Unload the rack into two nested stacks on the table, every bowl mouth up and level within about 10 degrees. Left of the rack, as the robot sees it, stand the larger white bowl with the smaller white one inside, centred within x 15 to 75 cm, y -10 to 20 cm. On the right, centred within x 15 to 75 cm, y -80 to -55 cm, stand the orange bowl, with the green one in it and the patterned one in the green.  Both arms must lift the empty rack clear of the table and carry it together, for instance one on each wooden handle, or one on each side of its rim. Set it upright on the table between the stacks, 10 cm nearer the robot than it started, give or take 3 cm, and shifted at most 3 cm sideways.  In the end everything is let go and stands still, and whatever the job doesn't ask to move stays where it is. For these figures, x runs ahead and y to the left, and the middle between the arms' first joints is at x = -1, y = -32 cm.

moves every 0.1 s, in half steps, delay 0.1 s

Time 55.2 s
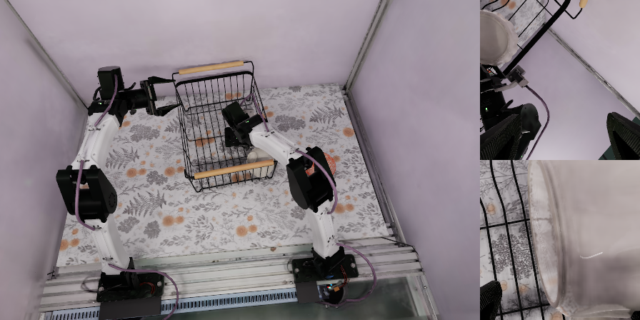C561 R503730402500587549600500501093 L449681412588525541488429569070

R491466505507498507500
R496484501
hold
R500510498
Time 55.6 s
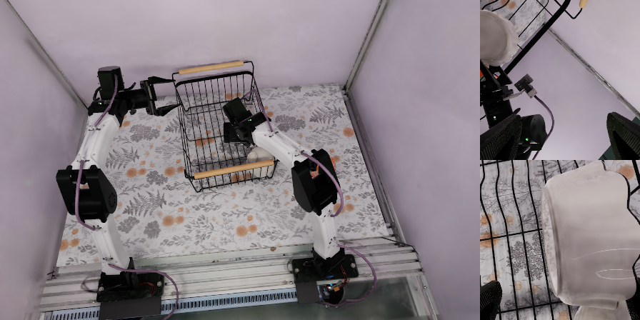C561 R502724402496585553600504502093 L449681412588525541488429569070

R500510498
R500510498
R500510500
R502510500
R502510500
R500510500
R500508498
R500508500
R504514502498496502500
R505518505495494505500
R507520509495490509500
R509524511495488511500
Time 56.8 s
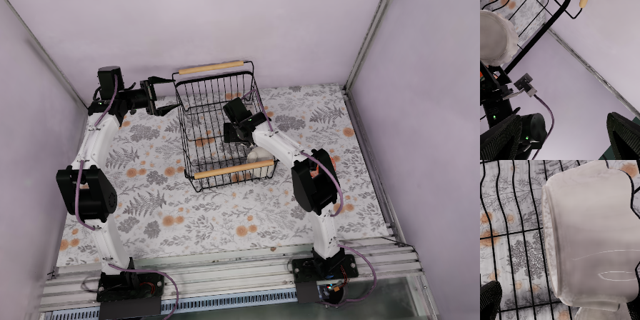C561 R502726403493586551600506504093 L449681412588525541488429569070

R509526511497488512493
R507524509497488510493
R503522510499490510485
R502520512499490510489
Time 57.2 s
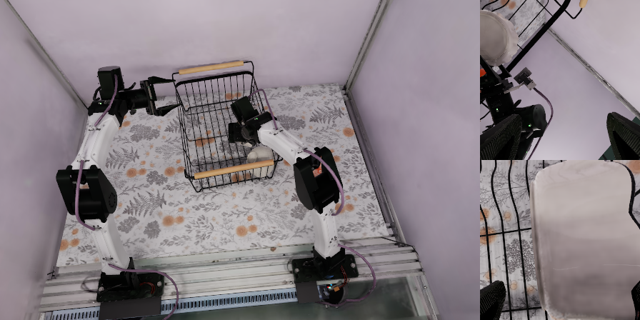C561 R504728404488587548599510507084 L449681412588525541488429569070

R503516510499492508483
R501514506499494506489
R499514504499496504493
R496512501
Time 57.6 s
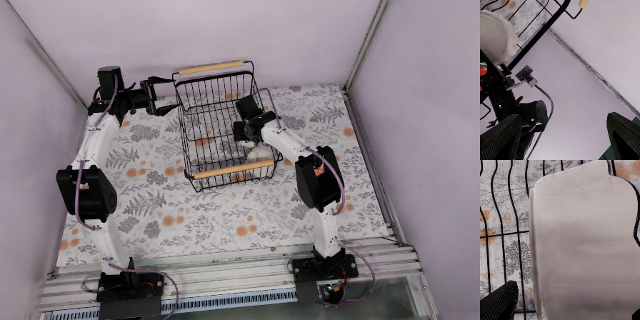C561 R505729405485586548599513509067 L449681412588525541488429569070

R496512499
R498512500
R498512500500498502491
R500506502500500500491
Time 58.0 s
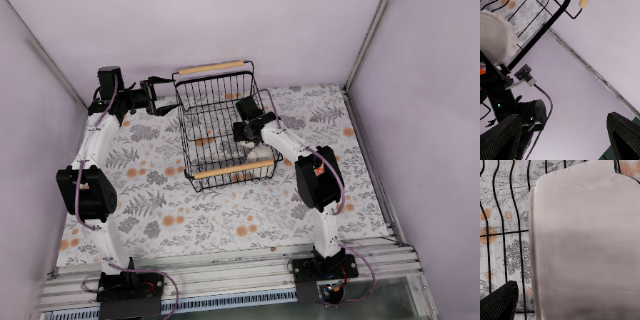C561 R505730405484587547599513510064 L449681412588525541488429569070

R499502504502500500494
hold
hold
hold
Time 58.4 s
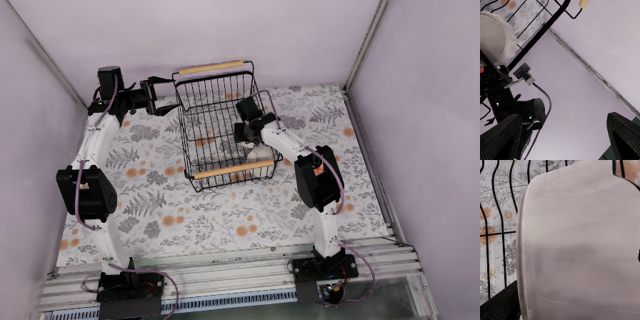C561 R504731405483586548599514510059 L449681412588525541488429569070

R500498500500500500460
R500500500500500500460
R498500498498500500460
R506502499498502498460
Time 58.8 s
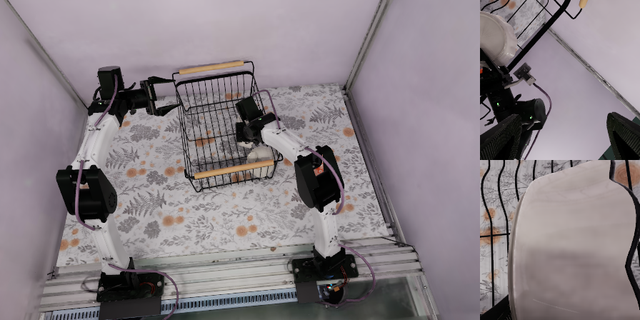C561 R504730406481586548598515511045 L449681412588525541488429569070

R499488496498502498460
R489476495498502498460
R483454492
R479434491
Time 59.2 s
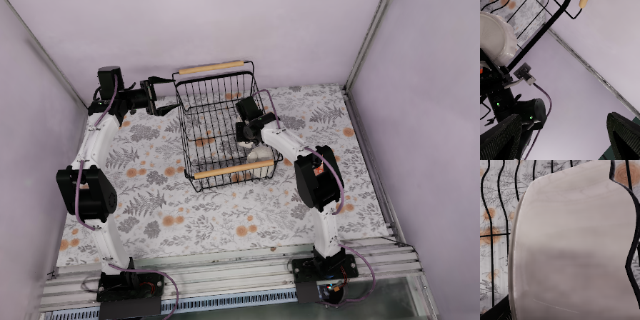C561 R503730405483587546598514511045 L449681412588525541488429569070

R477418489507492493490
R471404488515480490490
R464398481529456479490
R461388473538434469490
